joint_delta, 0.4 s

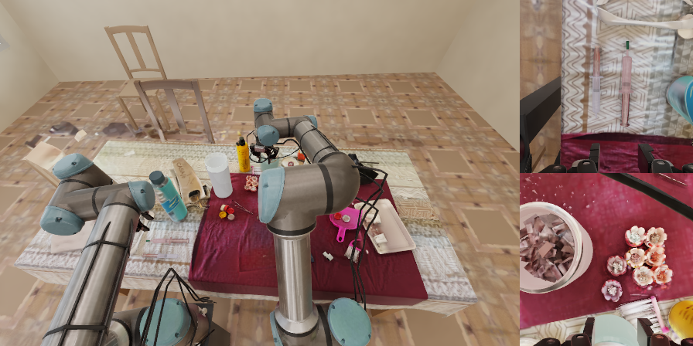R joints 98 -58 76 -108 -90 23, 672 -27 128, -1 -1 -100, 26 97 -1, 43. L joints 101 -114 122 -95 -102 101, 284 385 231, 0 -21 -98, 100 0 0, 38. Camera -78 -31 929, 64 3 -77, 1 -100 -3

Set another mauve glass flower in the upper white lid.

R502514550435500502500 L500500500500500500499
